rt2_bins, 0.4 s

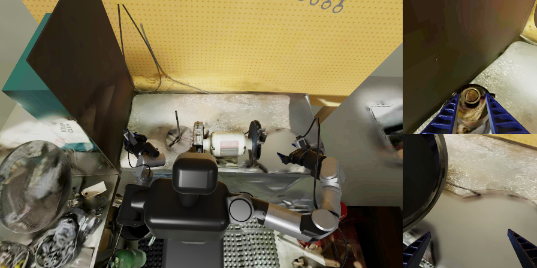R 337 -501 175, 66 42 -62, 53 -85 -1, 103. L 394 364 136, 68 62 -39, 68 -73 4, 37. Camera -156 -41 1256, 46 0 -89, 3 -100 2

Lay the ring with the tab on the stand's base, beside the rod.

0 128 128 128 128 128 128 0 128 128 126 128 127 128 167
